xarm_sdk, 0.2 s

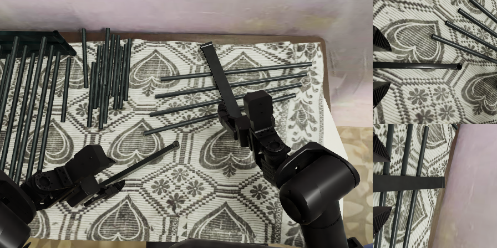R 435 -58 75, 74 28 -61, 35 -94 0, 64. L 243 234 79, 25 -40 -88, -85 -52 -1, 46. Camera 166 28 851, 26 5 -96, 3 -100 -4
right.set_servo_cartesian([435.5, -57.5, 75.4, -179.8, -52.7, 20.5])
right.set_gripper_position(579)
left.set_servo_cartesian([243.4, 233.5, 79.0, -179.6, -28.1, -58.7])
left.set_gripper_position(413)

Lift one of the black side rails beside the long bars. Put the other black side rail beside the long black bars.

right.set_servo_cartesian([436.6, -51.1, 75.7, -179.5, -52.8, 20.4])
right.set_gripper_position(574)
left.set_servo_cartesian([241.5, 235.5, 78.0, -179.8, -27.6, -58.9])
left.set_gripper_position(408)
